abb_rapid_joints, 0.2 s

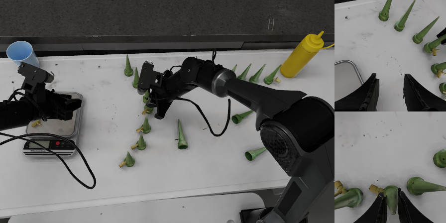R joints 26 112 -72 34 39 -73, 353 -31 72, 14 47 -87, 97 -24 3, 13. L joints 3 85 -38 -73 41 83, 328 177 131, 49 -58 -66, -55 -79 29, 28. Camera 2 5 718, 44 -11 -89, -8 -99 9
T_ROB_R: MoveAbsJ [26.4,112.4,-71.5,34.3,38.8,-72.6], vmax, fine, tool0;
T_ROB_R: g_MoveTo 13.2;
T_ROB_L: MoveAbsJ [3.1,84.6,-37.8,-73.1,41.0,82.5], vmax, fine, tool0;
T_ROB_L: g_MoveTo 28.1;

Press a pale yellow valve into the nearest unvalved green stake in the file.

T_ROB_R: MoveAbsJ [26.0,114.1,-71.3,35.2,38.7,-73.8], vmax, fine, tool0;
T_ROB_R: g_MoveTo 0.0;
T_ROB_L: g_MoveTo 28.8;
